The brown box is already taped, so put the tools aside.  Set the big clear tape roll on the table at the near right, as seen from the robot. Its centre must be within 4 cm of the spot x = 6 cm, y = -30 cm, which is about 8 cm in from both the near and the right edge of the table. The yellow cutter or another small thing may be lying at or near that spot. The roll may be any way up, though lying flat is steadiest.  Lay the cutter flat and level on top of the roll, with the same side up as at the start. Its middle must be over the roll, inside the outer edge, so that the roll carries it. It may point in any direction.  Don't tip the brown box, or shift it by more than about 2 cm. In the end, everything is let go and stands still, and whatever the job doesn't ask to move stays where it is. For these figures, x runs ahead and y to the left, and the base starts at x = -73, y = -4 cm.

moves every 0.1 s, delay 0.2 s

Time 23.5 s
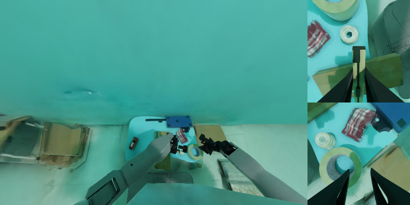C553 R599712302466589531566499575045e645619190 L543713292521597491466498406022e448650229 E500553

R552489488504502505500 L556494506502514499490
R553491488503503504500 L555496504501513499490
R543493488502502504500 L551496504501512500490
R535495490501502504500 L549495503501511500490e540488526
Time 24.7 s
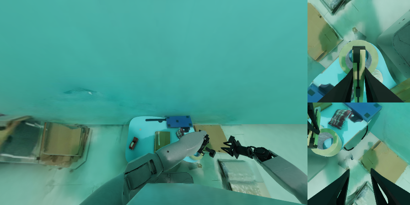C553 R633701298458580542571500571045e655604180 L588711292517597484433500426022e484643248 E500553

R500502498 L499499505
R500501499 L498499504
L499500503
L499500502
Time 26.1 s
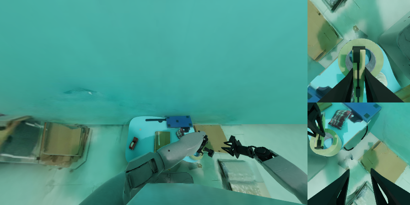C553 R634700298458580542570500571045e655604180 L588717293517598486434500425022e486643249 E500553

L503508495
L502504504
L503502502
L502502500501501500522
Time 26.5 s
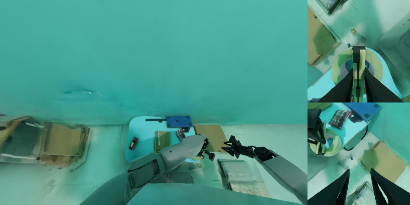C553 R634700298458580542570500571045e655604180 L590721289517597484433499426022e487642249 E500553

L501501500501501500522
L500501500500500500519
hold
hold
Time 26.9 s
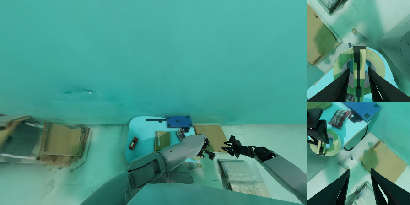C553 R634700298458580542570500571045e655604180 L591721290517597484433500426041e488642249 E500553

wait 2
L499489501
L497477503
L489460501e474500515
L480450501e463500519
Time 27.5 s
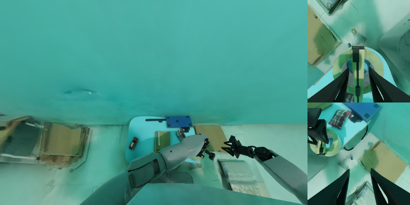C553 R634700298458580542570500571045e655604180 L591719289517597483432499426043e486642250 E500553

L470450497
L467454493
L478475494
L490494499
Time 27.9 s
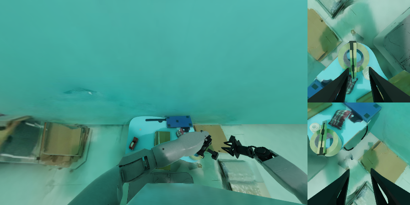C553 R634700298458580542570500571045e655604180 L584699287518597484432500426043e475642255 E500553

L498502501
hold
hold
hold
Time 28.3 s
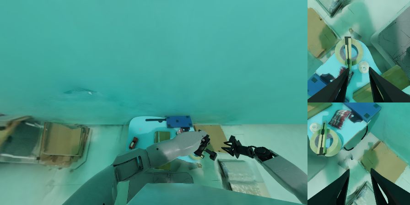C553 R634700298458580542570500571045e655604180 L579695286517597484432500426043e469643255 E500553

hold
hold
hold
hold
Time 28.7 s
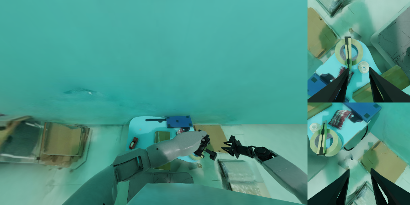C553 R634700298458580542570500571045e655604180 L579695286517597484433500426043e469643255 E500553

hold
hold
hold
hold
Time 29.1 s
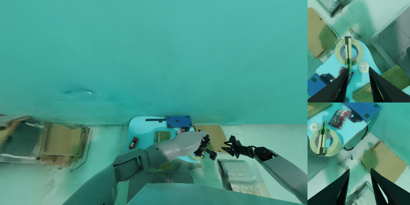C553 R634700298458580542570500571045e655604180 L579695286517597484433500426043e469643255 E500553

hold
hold
hold
hold
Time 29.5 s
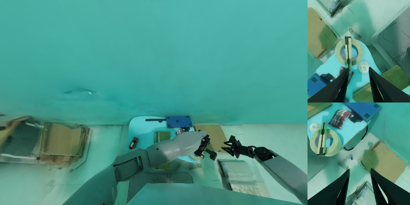C553 R634700298458580542570500571045e655604180 L579695286517597484433500426043e469643255 E500553

done
